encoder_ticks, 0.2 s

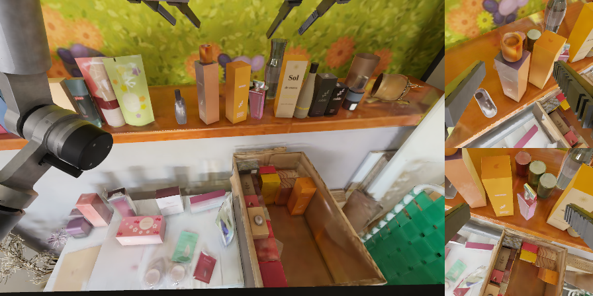R joints 25 81 45 -61 65 107 24, 607 -145 639, 62 25 -74, 37 -93 0, 75. L joints -23 117 -78 -62 -19 115 -22, 618 73 656, 72 -37 -59, -46 -89 0, 54. Torso joints 656. Base. Head 0 41. Camera 143 -1 724, 75 -1 -67, -2 -100 0
2328,2966,2558,1356,2785,3267,2325,75,1789,3378,1158,1345,1828,3357,1798,54,656,0,0,2048,2048,2517

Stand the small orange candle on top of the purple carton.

done
